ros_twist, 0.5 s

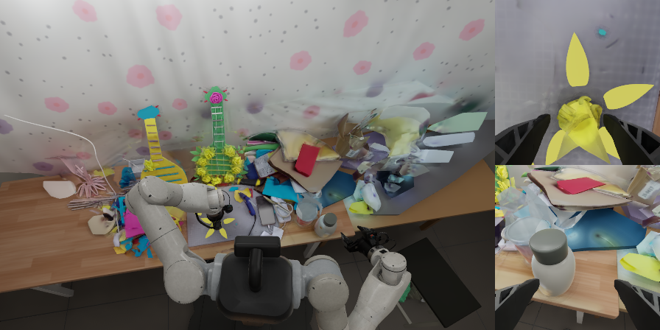R 253 -410 155, 75 31 -58, 38 -93 0, 82. L 340 190 33, 0 0 -100, -97 -22 0, 57. Camera -153 11 1331, 53 2 -85, 3 -100 -1

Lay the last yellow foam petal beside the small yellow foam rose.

right_twist: {linear: {x: 0.000, y: 0.000, z: 0.000}, angular: {x: 0.00, y: 0.00, z: 0.00}}
right_gripper: {position: 0.082}
left_twist: {linear: {x: 0.075, y: 0.139, z: 0.031}, angular: {x: -0.01, y: -0.01, z: -0.76}}
left_gripper: {position: 0.037}
